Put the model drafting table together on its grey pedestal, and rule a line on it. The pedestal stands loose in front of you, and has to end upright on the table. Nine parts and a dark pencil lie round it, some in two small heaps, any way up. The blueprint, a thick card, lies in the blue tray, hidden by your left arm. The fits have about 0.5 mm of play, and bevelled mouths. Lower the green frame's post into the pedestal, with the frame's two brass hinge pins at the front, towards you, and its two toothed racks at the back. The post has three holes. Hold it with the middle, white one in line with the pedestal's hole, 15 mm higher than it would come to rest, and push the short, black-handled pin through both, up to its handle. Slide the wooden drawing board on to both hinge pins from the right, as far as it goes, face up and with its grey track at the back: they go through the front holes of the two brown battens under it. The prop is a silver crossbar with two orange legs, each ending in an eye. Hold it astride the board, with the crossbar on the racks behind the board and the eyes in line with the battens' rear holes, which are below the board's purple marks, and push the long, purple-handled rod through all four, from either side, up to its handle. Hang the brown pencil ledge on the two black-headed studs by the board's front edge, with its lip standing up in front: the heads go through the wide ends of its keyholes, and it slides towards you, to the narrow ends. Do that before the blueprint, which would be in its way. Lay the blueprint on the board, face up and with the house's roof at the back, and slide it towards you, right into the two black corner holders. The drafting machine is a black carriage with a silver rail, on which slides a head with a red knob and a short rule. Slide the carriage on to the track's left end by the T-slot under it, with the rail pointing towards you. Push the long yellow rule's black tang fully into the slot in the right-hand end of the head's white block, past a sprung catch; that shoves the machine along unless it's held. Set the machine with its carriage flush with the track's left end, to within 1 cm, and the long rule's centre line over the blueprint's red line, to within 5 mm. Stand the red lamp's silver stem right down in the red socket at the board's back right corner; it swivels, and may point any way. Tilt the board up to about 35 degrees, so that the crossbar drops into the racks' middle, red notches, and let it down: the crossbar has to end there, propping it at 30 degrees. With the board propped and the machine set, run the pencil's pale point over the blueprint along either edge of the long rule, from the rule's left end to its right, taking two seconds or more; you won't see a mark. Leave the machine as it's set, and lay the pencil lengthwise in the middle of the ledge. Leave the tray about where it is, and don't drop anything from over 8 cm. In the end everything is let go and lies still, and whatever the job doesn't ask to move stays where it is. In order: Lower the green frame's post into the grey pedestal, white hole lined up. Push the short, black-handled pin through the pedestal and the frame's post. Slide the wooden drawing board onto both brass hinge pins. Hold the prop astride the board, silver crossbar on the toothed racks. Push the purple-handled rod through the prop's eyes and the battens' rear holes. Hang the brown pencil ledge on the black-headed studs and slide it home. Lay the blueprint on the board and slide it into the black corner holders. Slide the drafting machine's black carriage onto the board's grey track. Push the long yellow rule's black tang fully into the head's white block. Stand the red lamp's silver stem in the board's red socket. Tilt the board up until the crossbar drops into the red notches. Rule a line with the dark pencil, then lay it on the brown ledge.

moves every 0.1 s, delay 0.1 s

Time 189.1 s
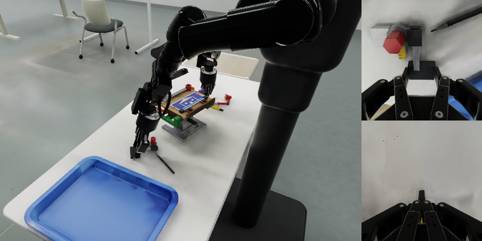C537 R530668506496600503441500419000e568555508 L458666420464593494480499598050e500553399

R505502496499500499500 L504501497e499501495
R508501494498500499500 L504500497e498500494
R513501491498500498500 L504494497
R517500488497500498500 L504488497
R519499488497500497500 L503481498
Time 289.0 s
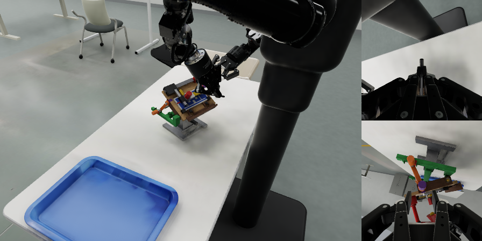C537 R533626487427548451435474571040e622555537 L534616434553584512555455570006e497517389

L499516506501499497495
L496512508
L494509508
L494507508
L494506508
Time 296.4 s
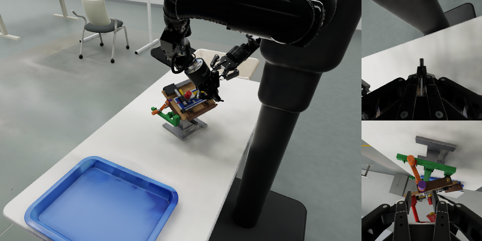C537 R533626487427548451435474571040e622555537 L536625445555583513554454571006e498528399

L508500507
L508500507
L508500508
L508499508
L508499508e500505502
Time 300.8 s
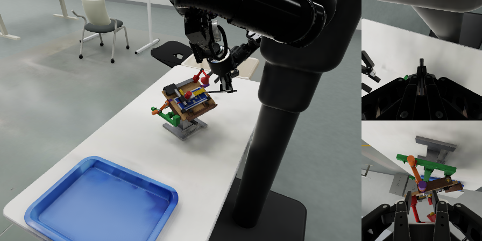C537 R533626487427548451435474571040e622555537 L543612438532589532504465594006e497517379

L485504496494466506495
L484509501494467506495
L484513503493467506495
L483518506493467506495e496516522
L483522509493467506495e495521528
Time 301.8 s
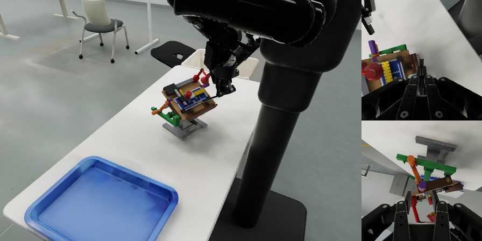C537 R533626487427548451435474571040e622555537 L535622445501594533448472581006e496524391

L485526511495481504495e509509540
L488523510496486503495e510504536
L490520508497490503495
L490517509498493502495
L491514508499495502495e511495526
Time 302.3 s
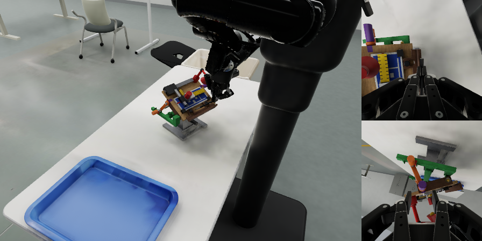C537 R533626487427548451435474571040e622555537 L532628448494596529439474575006e499526401

L493512507499496501495e512492525
L494511506500497501495
L494510506500497501495
L494510506e511494519
L495508505e510494517
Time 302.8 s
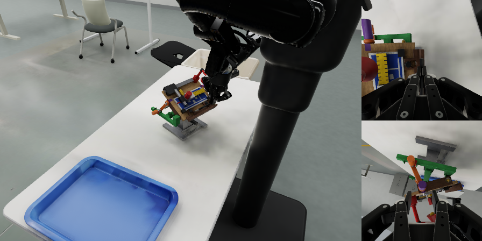C537 R533626487427548451435474571040e622555537 L531631449493596528437474573006e501525406

L496506504
L496504503
L497502502
L497501501
L498501501
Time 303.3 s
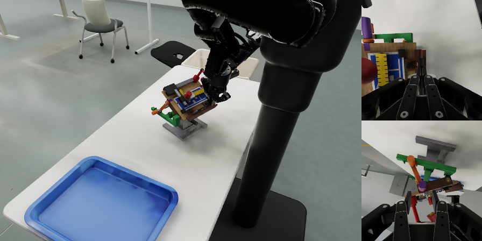C537 R533626487427548451435474571040e622555537 L530632450493596528436474572006e503523409

hold
hold
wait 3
L500500500
L500502501
L499503502
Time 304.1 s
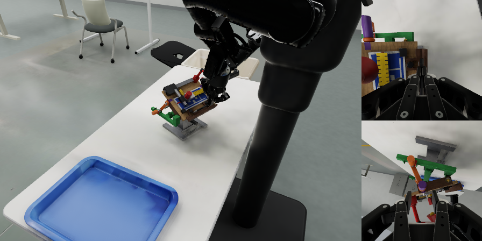C537 R533626487427548451435474571040e622555537 L529633450492596528436473572006e503523410

L499504502
L499505502
L499505502
L499504502
L500504501
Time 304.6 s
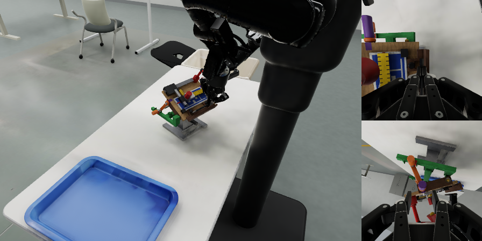C537 R533626487427548451435474571040e622555537 L528633451492596528436473572006e503524410

L500503500
L501502500
L501502499
L501501499
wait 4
L500500500500500500514
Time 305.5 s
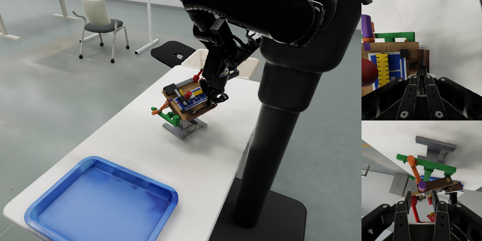C537 R533626487427548451435474571040e622555537 L528634451492596528436474572007e503524410

L500500500500500500509
L500500500500500500505
hold
hold
hold
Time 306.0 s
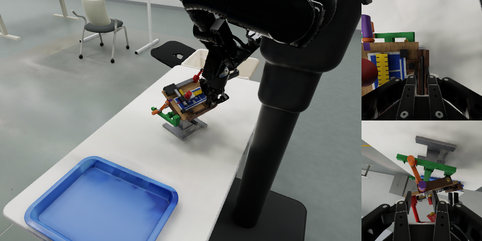C537 R533626487427548451435474571040e622555537 L528634451492596528436474572015e503523409

L501490498
L501481495
L502472492
L502465491
L503461489e509459489
L503459489e512454488
L503467491
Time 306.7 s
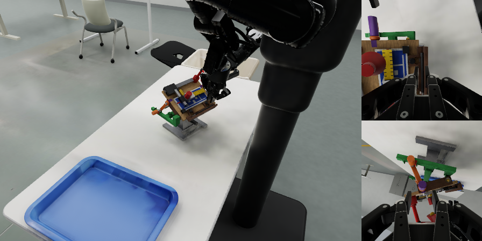C537 R533626487427548451435474571040e622555537 L529626449492596528436474573015e504517407

L503476494
L502485496
L502490498
L501494499
L501496500
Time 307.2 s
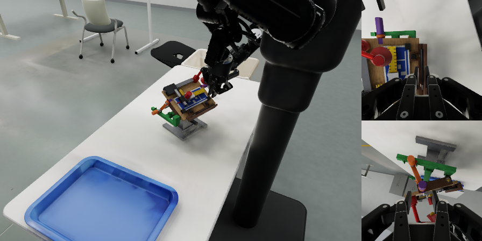C537 R533626487427548451435474571040e622555537 L529620447492596528436474573015e506510405

L500497500
hold
hold
hold
hold
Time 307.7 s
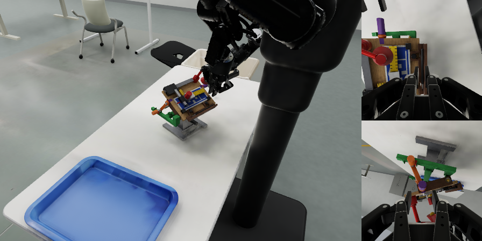C537 R533626487427548451435474571040e623554537 L530619447492596528436474572015e506509404

hold
R506496505 L500500492498499496526
R512492509 L500498484497499492526
R517489511 L499496477496498489515
R519488512 L499495474495498488500
R518488511 L499495474495498488500e499485476
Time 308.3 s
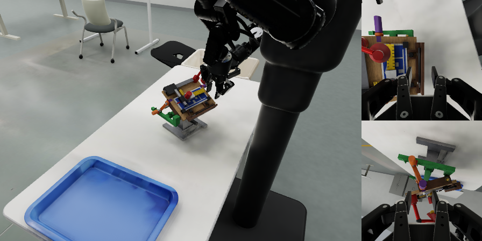C537 R535624489427548451435474571040e624552538 L530619444498597526434479572039e505508401

R514491509 L499496480496499491500e501487483
R512491508 L500497482497499492500
R511492507 L499497484497499493500
R510493506 L499497486498499494500
R509494505 L499497487498499495500
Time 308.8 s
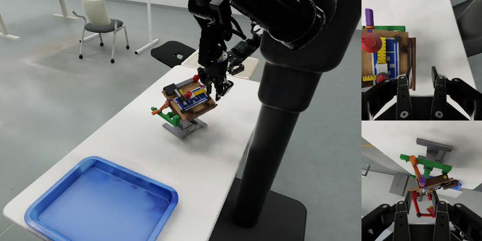C537 R539622491427548451435474571040e628549539 L530618438507597523432488572039e505505396

R508494505 L499497488498500495500
R507495505 L499498489498500495500
R507495505 L499498489498500496500
R506496504 L498498491498499497500
R504497503 L498499494
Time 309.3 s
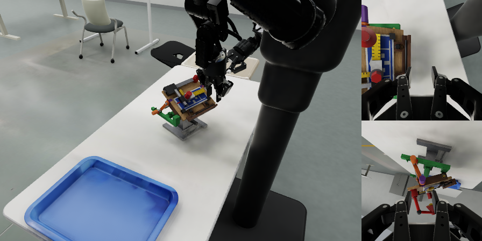C537 R541620493427548451435474571040e629547539 L530617435511597521431493572039e504504393

R503498501 L498499496
R502498501 L499500498
R501499500 L499500498
R501499500
hold
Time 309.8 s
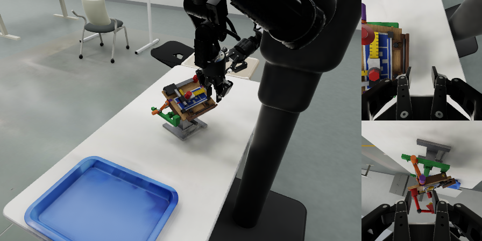C537 R542620493427548451435474571040e630546539 L530617434512597520430494571039e504503392

hold
hold
hold
hold
hold
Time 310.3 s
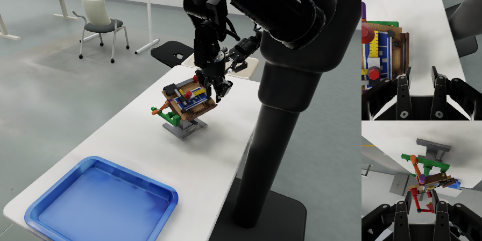C537 R542620493427548451435474571040e630546539 L529617434512597520430494571039e504503392

hold
hold
hold
hold
hold
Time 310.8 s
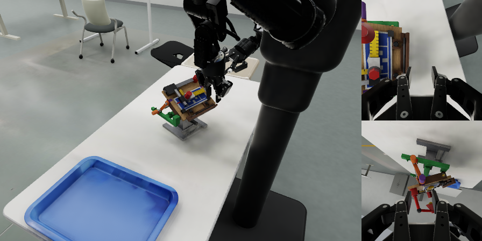C537 R542620493427548451435474571040e630546539 L529617434512597520430494571039e504503392

hold
hold
hold
hold
hold
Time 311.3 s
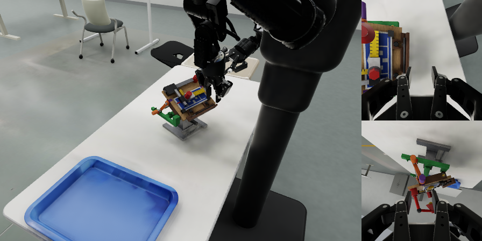C537 R542620493427548451435474571040e630546539 L529617434512597520430494571039e504503392

done
